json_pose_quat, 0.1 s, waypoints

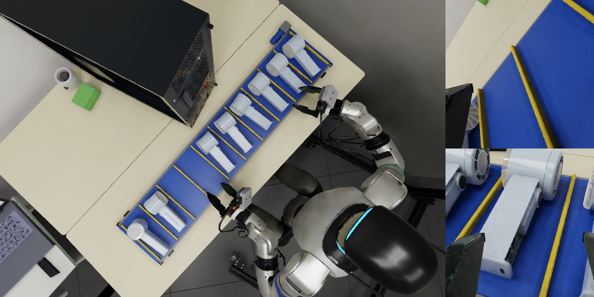R 293 -249 90, 88 35 -31, 37 -93 -2, 56. L 280 159 81, 97 2 -26, -19 -62 -76, 72. Camera 329 79 867, 4 -4 -100, -73 -69 0
{"right": {"position": [0.293, -0.249, 0.090], "rotation": [0.117, -0.797, -0.145, -0.575], "gripper": 0.056}, "left": {"position": [0.280, 0.159, 0.081], "rotation": [0.273, -0.717, 0.340, -0.544], "gripper": 0.072}}

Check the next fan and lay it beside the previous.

{"right": {"position": [0.292, -0.249, 0.090], "rotation": [0.112, -0.798, -0.150, -0.573]}, "left": {"position": [0.286, 0.272, 0.080], "rotation": [0.077, -0.790, 0.070, -0.604], "gripper": 0.073}}
